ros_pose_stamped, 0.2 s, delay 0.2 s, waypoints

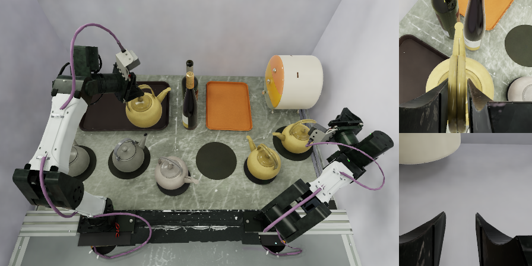R 296 -512 289, 99 9 -9, 9 0 100, 34. L 360 171 322, 51 -72 -47, -83 -56 -2, 18. Camera -171 -6 925, 52 -3 -85, -1 -100 3
right_pose: {position: {x: 0.2962, y: -0.5125, z: 0.2893}, orientation: {x: 0.501, y: 0.544, z: 0.499, w: 0.452}}
right_gripper: {position: 0.0341}
left_pose: {position: {x: 0.3604, y: 0.1707, z: 0.3219}, orientation: {x: 0.755, y: -0.405, z: 0.460, w: 0.232}}
left_gripper: {position: 0.0179}

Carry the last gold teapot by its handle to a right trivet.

right_pose: {position: {x: 0.2962, y: -0.5125, z: 0.2889}, orientation: {x: 0.502, y: 0.545, z: 0.499, w: 0.449}}
right_gripper: {position: 0.0345}
left_pose: {position: {x: 0.3030, y: 0.1334, z: 0.3418}, orientation: {x: 0.776, y: -0.392, z: 0.436, w: 0.232}}
left_gripper: {position: 0.0000}
